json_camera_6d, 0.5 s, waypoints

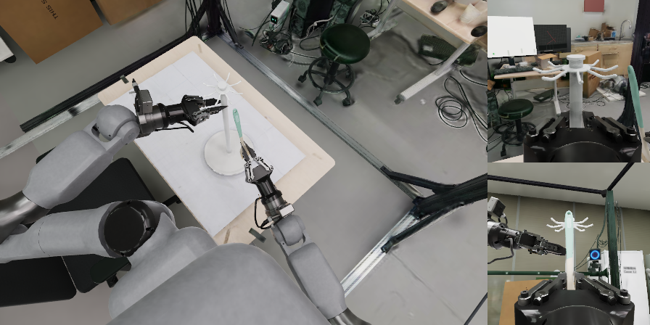R -1 -55 788, -47 -89 -1, 87 -46 18, 9. L -62 -175 777, 88 -26 39, 41 84 -35, 18. Camera 997, 0 -39 -92
{"right": {"position": [-0.001, -0.055, 0.788], "rotation": [0.164, -0.080, -0.983, 0.870, -0.458, 0.182], "gripper": 0.009}, "left": {"position": [-0.062, -0.175, 0.777], "rotation": [0.237, -0.469, -0.851, 0.405, 0.844, -0.352], "gripper": 0.018}}

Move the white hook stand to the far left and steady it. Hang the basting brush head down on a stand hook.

{"right": {"position": [-0.006, -0.063, 0.776], "rotation": [0.164, -0.074, -0.984, 0.885, -0.430, 0.179], "gripper": 0.000}, "left": {"position": [-0.063, -0.176, 0.779], "rotation": [0.238, -0.468, -0.851, 0.410, 0.843, -0.349], "gripper": 0.000}}
